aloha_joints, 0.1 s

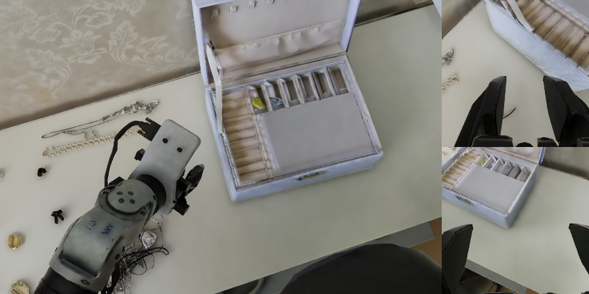R joints 10 -36 -68 -49 17 73 83, 173 -271 203, 74 36 -57, 40 -91 -5, 82. L joints -54 57 -40 -15 -62 53 -7, 312 60 90, 42 -56 -71, -80 -60 1, 32. Camera 108 81 769, 30 -10 -95, -32 -95 0
[-0.936, 0.990, -0.695, -0.254, -1.077, 0.925, -0.114, 0.39, 0.179, -0.627, -1.183, -0.863, 0.289, 1.281, 1.455, 1.00]

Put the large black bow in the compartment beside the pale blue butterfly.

[-0.719, 1.202, -0.595, -0.262, -1.067, 0.753, -0.202, 0.40, 0.179, -0.627, -1.183, -0.863, 0.289, 1.281, 1.455, 1.00]
